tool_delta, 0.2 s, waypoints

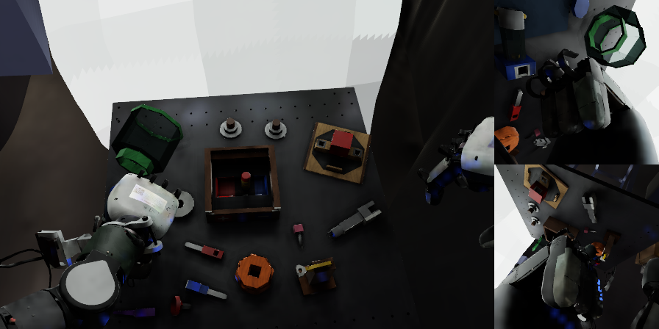R 288 529 230, -51 70 -50, 64 -8 -77, 63, tips 38 114 69, 41 26 76, 23 74 2, 36 73 -13, 47 71 -29. L -165 646 239, 12 99 -1, 10 0 99, 57, tips 34 -112 78, 31 -29 82, 25 -73 17, 41 -70 5, 56 -67 -8. Camera 690, 0 86 50, 100 0 0

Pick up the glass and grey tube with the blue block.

R500500500500500500497t500501500i500499500 L502501510500500500497t500499500i500501500
